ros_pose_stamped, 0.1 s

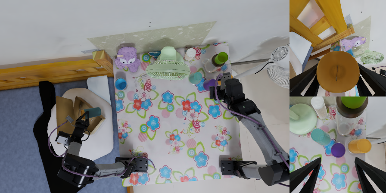R 452 -166 140, 50 9 -86, 17 -98 -1, 78. L 299 587 66, 94 -29 -20, 3 -51 86, 68. Camera 329 162 1057, 7 7 -99, 1 -100 -7
right_pose: {position: {x: 0.4521, y: -0.1665, z: 0.1398}, orientation: {x: -0.961, y: -0.083, z: -0.264, w: 0.026}}
right_gripper: {position: 0.0777}
left_pose: {position: {x: 0.2994, y: 0.5875, z: 0.0661}, orientation: {x: 0.717, y: 0.294, z: 0.489, w: 0.400}}
left_gripper: {position: 0.0678}

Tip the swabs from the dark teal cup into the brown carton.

right_pose: {position: {x: 0.4521, y: -0.1665, z: 0.1400}, orientation: {x: -0.960, y: -0.083, z: -0.264, w: 0.026}}
right_gripper: {position: 0.0773}
left_pose: {position: {x: 0.2942, y: 0.5995, z: 0.0428}, orientation: {x: 0.692, y: 0.343, z: 0.476, w: 0.420}}
left_gripper: {position: 0.0658}
